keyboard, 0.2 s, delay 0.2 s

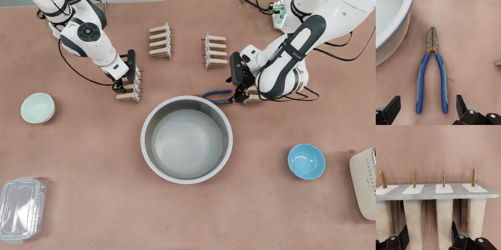R -308 1011 535, 6 100 -1, 2 -1 -100, 61. L 143 978 481, -49 87 -4, -5 1 100, 84. Camera 1042, -3 95 32, 100 3 0

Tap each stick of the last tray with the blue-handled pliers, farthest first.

R> d3 r1 s2 x40 L> a4 f10 s1
